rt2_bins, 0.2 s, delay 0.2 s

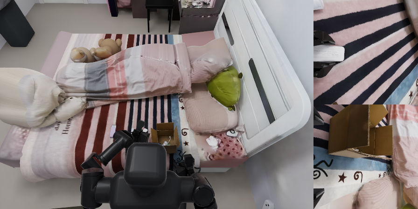R 265 -221 135, 82 15 -55, 17 -99 -2, 105. L 503 59 19, 58 -28 -76, -44 -90 0, 33. Camera -108 -39 1360, 55 -1 -83, 0 -100 1

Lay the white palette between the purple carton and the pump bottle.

0 128 128 128 128 128 128 0 128 129 132 127 127 127 206
